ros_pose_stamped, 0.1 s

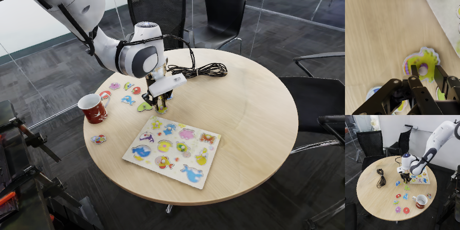R 648 24 20, -1 0 -100, -98 17 1, 30. Camera 341 -493 589, 39 56 -73, 75 -65 -9
pose: {position: {x: 0.6477, y: 0.0243, z: 0.0197}, orientation: {x: 0.642, y: -0.766, z: -0.006, w: 0.004}}
gripper: {position: 0.0303}

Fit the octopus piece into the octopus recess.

pose: {position: {x: 0.6506, y: 0.0248, z: 0.0177}, orientation: {x: 0.645, y: -0.764, z: 0.002, w: 0.003}}
gripper: {position: 0.0005}
